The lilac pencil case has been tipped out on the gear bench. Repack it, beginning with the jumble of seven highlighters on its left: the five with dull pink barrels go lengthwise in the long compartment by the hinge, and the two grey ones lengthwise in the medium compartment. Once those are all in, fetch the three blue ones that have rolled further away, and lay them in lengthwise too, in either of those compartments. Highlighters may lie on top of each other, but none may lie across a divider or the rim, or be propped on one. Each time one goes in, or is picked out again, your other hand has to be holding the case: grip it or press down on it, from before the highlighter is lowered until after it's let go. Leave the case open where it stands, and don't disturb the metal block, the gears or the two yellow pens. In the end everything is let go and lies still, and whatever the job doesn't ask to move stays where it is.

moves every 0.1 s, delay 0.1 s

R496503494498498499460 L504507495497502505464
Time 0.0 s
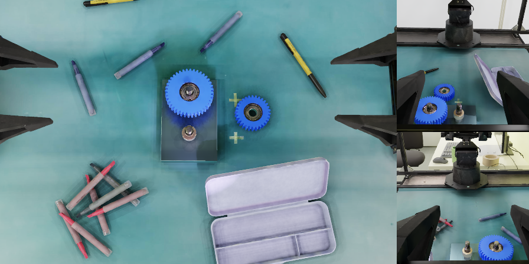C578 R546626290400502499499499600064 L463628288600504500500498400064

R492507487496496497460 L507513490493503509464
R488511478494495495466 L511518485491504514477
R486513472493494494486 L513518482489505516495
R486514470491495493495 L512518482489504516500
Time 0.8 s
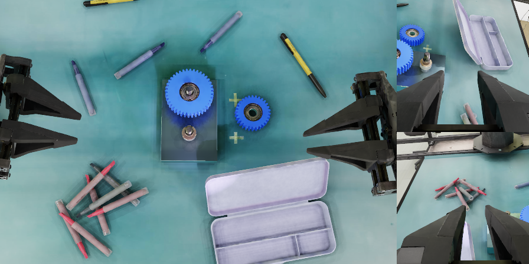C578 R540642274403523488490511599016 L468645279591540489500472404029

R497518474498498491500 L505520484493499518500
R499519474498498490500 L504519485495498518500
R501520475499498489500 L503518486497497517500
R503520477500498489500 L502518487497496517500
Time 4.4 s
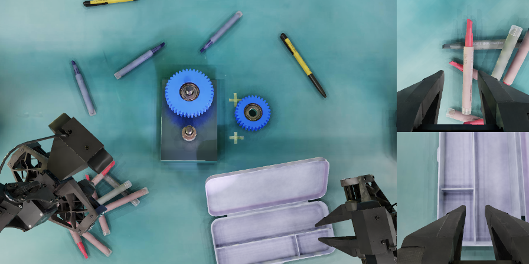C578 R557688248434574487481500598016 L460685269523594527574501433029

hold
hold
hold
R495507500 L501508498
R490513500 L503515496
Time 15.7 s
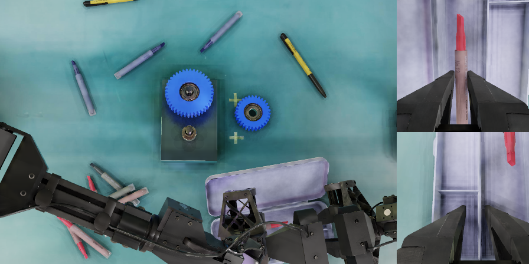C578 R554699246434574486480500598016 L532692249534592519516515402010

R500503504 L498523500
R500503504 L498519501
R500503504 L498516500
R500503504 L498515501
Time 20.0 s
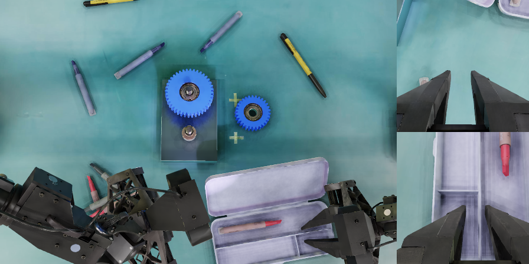C578 R554699246434574486480500598016 L491681255535592518538504407017

R500503504 L460497505499497499500
R500503504 L472499503
R500503504 L477505504500499500500
R500503504 L480510504
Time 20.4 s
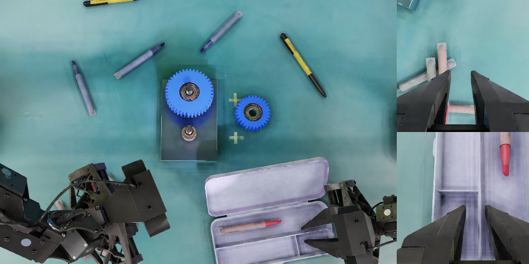C578 R554699246434574486480500598016 L480680256535592518541502409017

R500503504 L480511504500499500500
R500503504 L482511503
R501503504 L486508501500500500500
R501503504 L491509501
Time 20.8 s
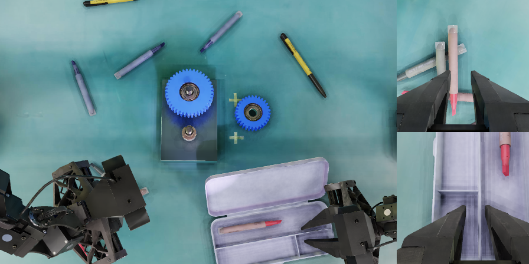C578 R554699246434574486480500598016 L475683257536592518543501410017

R500503504 L495510501
R500503504 L496511501
R501503504 L496512502
R501504504 L495514502
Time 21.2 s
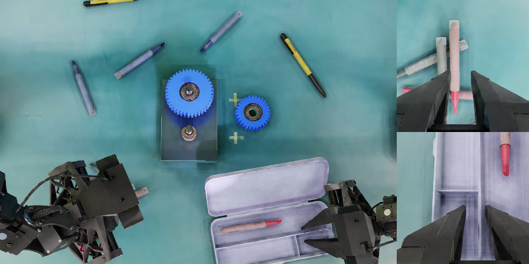C578 R554699246434574486480500598016 L474684257537591517543499410017

R500503504 L496513501502500502500
R500503504 L496512501
R500503504 L496509501
R500503504 L496508502
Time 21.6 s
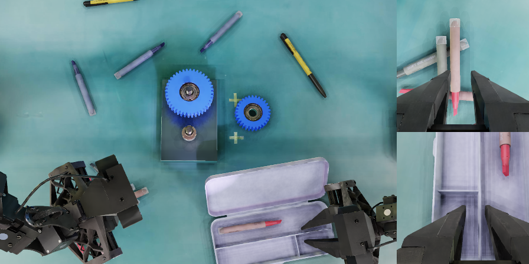C578 R554699246434574486480500598016 L474686257537591517543499410017

R500503504 L496508501
R500503504 L498506501
R500503504 L499504500
R500503504 L499502501
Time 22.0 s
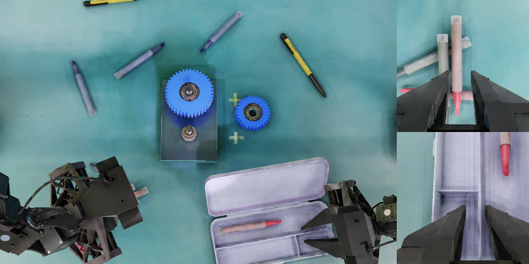C578 R554699246434574486480500598016 L473687257536592518543501410017

R501503504
R500503504
R500503504
R500503504
R501504504 L501503501
R500503504 L503506501
R500503504 L503508501
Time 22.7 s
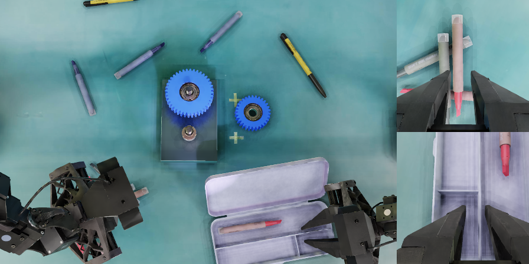C578 R554699246434574486480500598016 L473689257536592518542502409017

R500503504 L503507502
R500503504 L502507502499499500500
R500503504 L502508502
R500503504 L502507503
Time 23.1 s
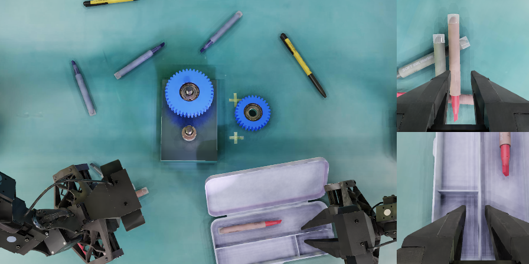C578 R554699246434574486480500598016 L474691257536592517542501409017

R500503504 L501504504
R500503504 L501501504
R500503504 L501500503
R500503504 L501500503
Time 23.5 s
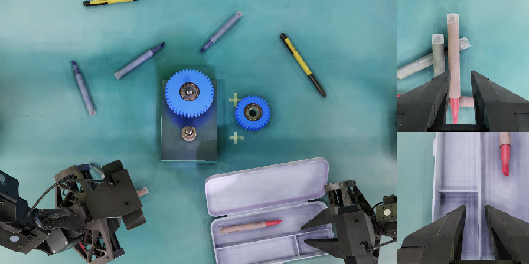C578 R554699246434574486480500598016 L474692257536592517542501409017

R500503504 L502500503
R501504505 L501500504
R500503504
R501504504
R501504504
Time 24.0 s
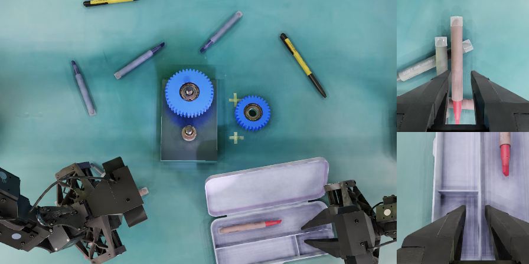C578 R554699246434574486480500598016 L474692258535592518543501410017

R500503504
R501504503 L499504499
R501504504 L498507499
R500503504 L498508499
R501504504 L498508498
R500503504 L498508498
